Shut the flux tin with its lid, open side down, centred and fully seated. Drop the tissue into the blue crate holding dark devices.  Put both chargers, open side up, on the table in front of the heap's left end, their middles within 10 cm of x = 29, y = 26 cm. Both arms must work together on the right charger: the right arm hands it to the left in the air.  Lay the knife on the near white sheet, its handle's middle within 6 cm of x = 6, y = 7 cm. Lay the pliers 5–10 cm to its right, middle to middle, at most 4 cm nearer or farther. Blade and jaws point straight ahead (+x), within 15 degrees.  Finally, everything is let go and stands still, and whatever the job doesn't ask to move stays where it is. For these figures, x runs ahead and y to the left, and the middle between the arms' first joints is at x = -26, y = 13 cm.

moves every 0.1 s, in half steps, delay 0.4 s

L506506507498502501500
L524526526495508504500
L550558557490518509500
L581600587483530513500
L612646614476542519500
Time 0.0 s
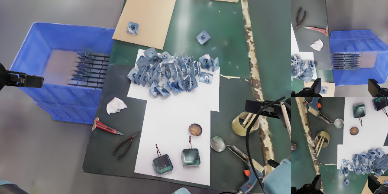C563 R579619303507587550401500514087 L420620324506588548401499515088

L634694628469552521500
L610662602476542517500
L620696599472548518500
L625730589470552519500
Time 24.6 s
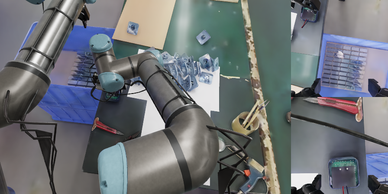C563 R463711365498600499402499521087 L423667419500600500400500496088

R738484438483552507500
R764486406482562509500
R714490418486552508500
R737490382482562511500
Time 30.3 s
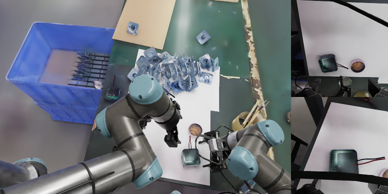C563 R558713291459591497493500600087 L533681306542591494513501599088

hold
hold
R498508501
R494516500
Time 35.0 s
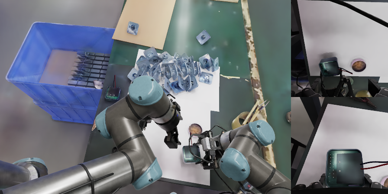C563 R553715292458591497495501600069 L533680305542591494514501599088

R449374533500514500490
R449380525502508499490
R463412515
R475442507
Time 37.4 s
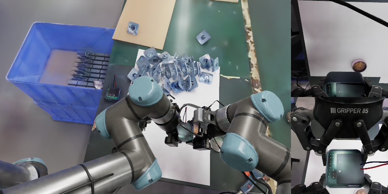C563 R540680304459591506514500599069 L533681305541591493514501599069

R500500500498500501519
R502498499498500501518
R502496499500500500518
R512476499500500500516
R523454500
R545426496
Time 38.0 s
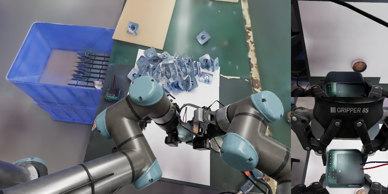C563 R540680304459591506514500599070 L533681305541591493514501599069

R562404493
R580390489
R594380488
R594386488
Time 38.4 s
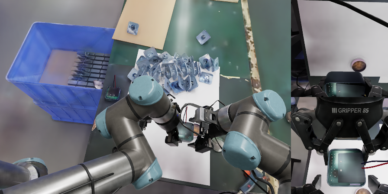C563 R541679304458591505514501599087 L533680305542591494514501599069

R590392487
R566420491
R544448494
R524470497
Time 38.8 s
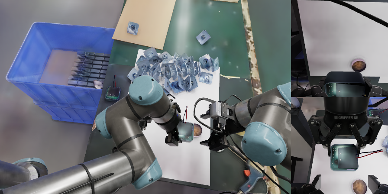C563 R550666303458591505514501599087 L533680305542591494514501599069

R512484499
R506490500
R504494501
R502496501
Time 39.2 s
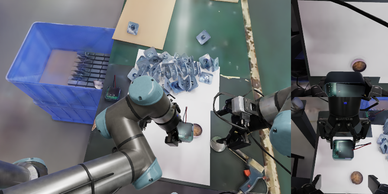C563 R559656301458591505514501599087 L533681305542591493514501599069

hold
hold
hold
hold
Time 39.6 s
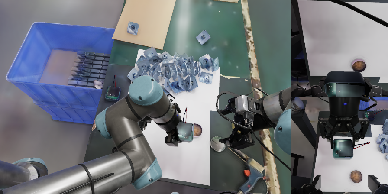C563 R560655301458591505514500599087 L533680305542591493514501599069

hold
L493508512
L473532549
L438566603501500502490
L395606657
L347640698501500504490
L368616665
L335632672
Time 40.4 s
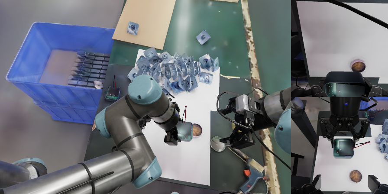C563 R560654301459591505514500599087 L533681306542591494514501599069

L375598621
L343614628
L324622625499500496490
L355598598
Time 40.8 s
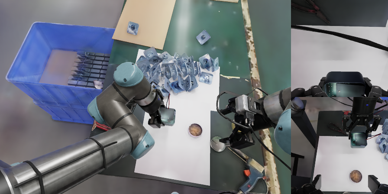C563 R560655301458591505514500599087 L518695327540591494514500599069

L354596588
L383576563
L417554543
L447534526
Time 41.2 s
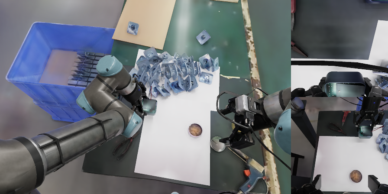C563 R560655301458591505514500599087 L500709343540591494514500599069

L471518515
L486510508
L495504504
hold
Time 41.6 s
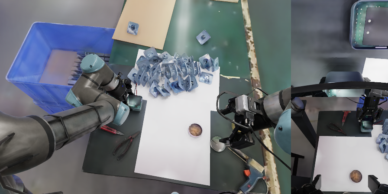C563 R560655301458591505514500599087 L485718351541591494514501599069

L504498499
L506496498
L506496498
L505498496
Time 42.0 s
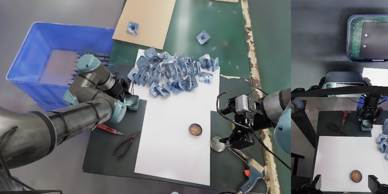C563 R560655301458591505514500599087 L482720353542591494514501599069

L505498496
hold
hold
hold
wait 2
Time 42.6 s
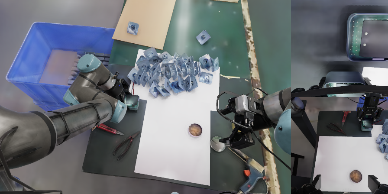C563 R560655301458591505514500599087 L482720353542591493514501599069

hold
R502506501
R512520505499500496500
R524544512498500492500
R540576518497498488500
R553606524496498485500
R564632527496498478500
R571654530495498474500
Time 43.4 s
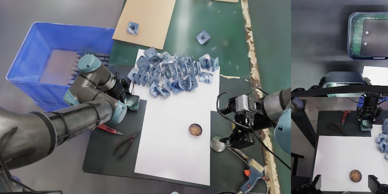C563 R561655302459591506514500599087 L482720353542591494514501599069

R572672527494498473500
R571682523494498471500
R567688516495500468500
R559686508494500466500
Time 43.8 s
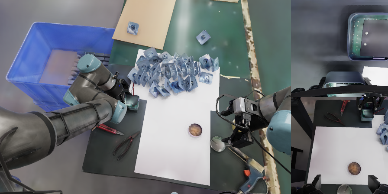C563 R567666304465593504513501599087 L482720353542591494514501599069

R552678500494500466500
R541666492497502468500
R534650486497502470500
R526630482499502473500
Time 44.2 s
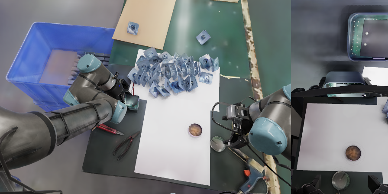C563 R575685307475597502512501599087 L482720353542591494514501599069

R519608480497502476500
R513586480498502480500
R508562483498502486500
R505540488499500490500
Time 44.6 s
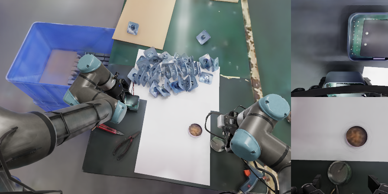C563 R581706308488599501513501599087 L482720353542591494514501599069

R502524493
R501512496
R499508496
R499504496
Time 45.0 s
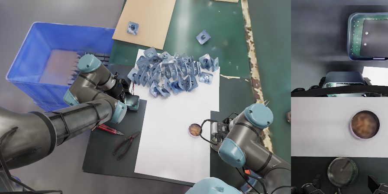C563 R583719305499600500514500599087 L482720353542591494514501599069

R497504497
hold
hold
hold
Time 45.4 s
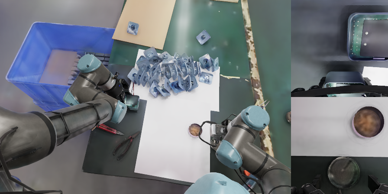C563 R584721305501600500514500599087 L482720353542591494514501599069

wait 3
R501502502 L500502500
R499506502 L500504500
R499508502 L498506501
R497510503 L498508501
R496510501 L500508500
R496508501 L498508501
R496508501 L498508501
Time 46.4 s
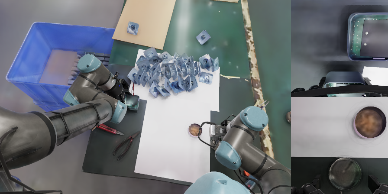C563 R583722305501600500514500599087 L482720353542591494514501599069

R496508501 L498508501
R496508501 L498506501
R496508501 L498506501
R498508501 L498506501
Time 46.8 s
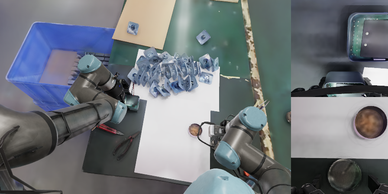C563 R583723305501600500514500599087 L482721353542591494514501599069

R498508501 L498506501
R498508501 L498508501
R496508501 L500506500
R496508501 L500506500
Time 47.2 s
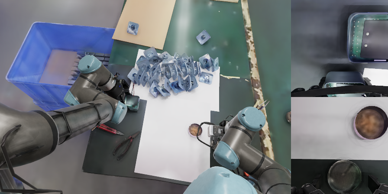C563 R583724305501600500514500599087 L482722353542591494514501599069

R496508501 L499506498
R498506501 L499504498
R498504501
hold
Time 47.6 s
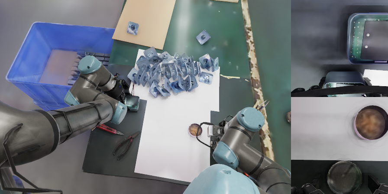C563 R582725305501600500514500599087 L482722353542591494514501599069

hold
hold
hold
R500500500501500502470 L500500500500500500519
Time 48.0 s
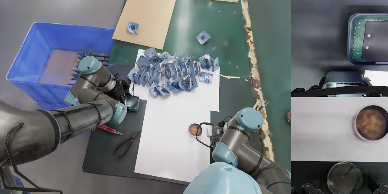C563 R582725305501600500514500599087 L482723353542591494514501599069

R500500500501500502470 L500500500500500500519
R500500500501500502470 L500498500500500500519
L500498500500500500519
R500498500500500500482 L498498501500500500518
R500498500500500500490 L498496501
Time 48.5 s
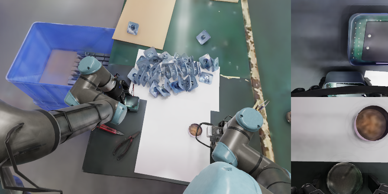C563 R582725305501600500514500599087 L482723353542591494514501599069

R490494503499500498490 L496490501
R479490506499500498490 L492482502
R473488508 L490480503
R474462512500500500490 L488458503
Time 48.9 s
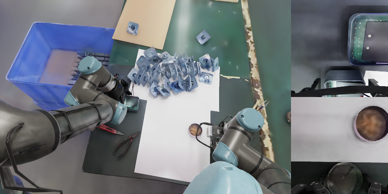C563 R582725305500600500514500599068 L482723353542591494514501599088

R477440515499500502490 L487438504501500498500
R474424524497500520490 L505424503513506488500
R466414535493500535490 L523416500525510478500
R459412545491500548490 L547414497535514469500
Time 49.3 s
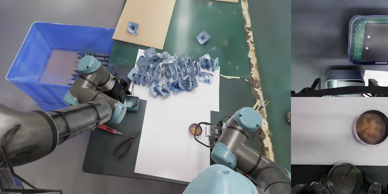C563 R580725305500600500514500599068 L481722353541591493514501599088

R453410553489500557490 L565416494544518465500
R450410558491502563490 L576416491547518461500
R447412561490502565490 L584416488549520459500
R445412562490502565490 L586416488549520459500
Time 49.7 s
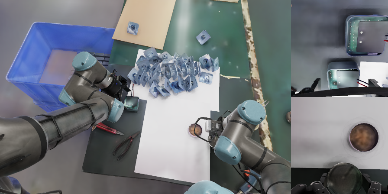C563 R577718307496600499514502599068 L481715353544590495515498599088

R445412562488500566490 L588416487549520459500
R445412564488500566490 L588416487549520459500
R447412563488500566490 L588418487549520459500
R447412563488500566490 L587420485549520459500
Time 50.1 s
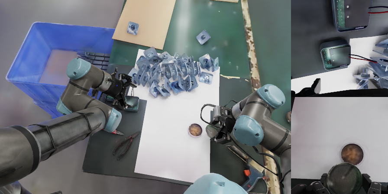C563 R570706314468595494512511599068 L490704352559581509520475595088

R447412563488502566490 L589420485549520459500
R447412563488502568490 L589418485549520459500
R447412563488502568490 L589418485549522459500
R448412565490502567490 L587418483549522459500
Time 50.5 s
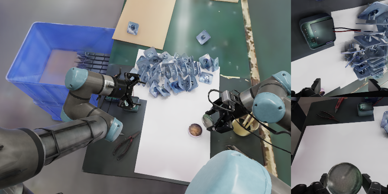C563 R564696322443582489508518598068 L501693351573566519521453585088

R448412565490500565490 L587418485549520459500
R448414565490500565490 L587418485549520459500
R450414564488500566490 L587418483549520459500
R450414564488500566490 L587418483549520459500
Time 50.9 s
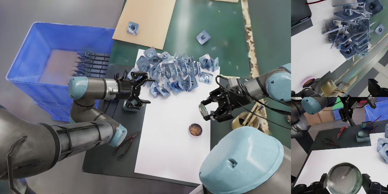C563 R558687328425565486503524597068 L510685350583551523519435574088

R450414564488500566490 L587418483549520459500
R444412560489500563490 L587418485547520460500
R441412554489500562490 L590418489545518462500
R436418539492500546490 L588422494533514472500
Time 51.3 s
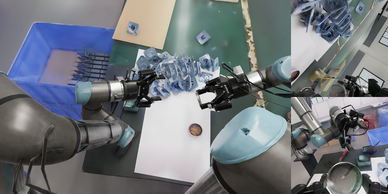C563 R551674337409537483494529596068 L522673348593528524511417555088

R432424526494500531490 L583428499522510481500
R448444513497500518490 L563448501512506490500
R462464507498500509490 L542466501507502494500
R478480502 L523482502
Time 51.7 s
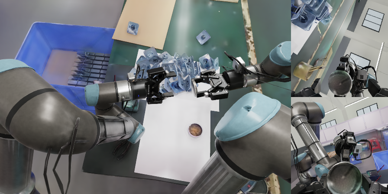C563 R544664343402511482486531594068 L532663347598508520500407538088

R488490501 L513488501
R494494500 L506494500
R496498501 L504496499
hold
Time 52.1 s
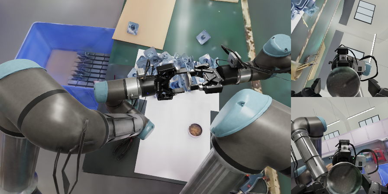C563 R538657346402501482483531594068 L540657347599501517496405531088

hold
hold
hold
hold
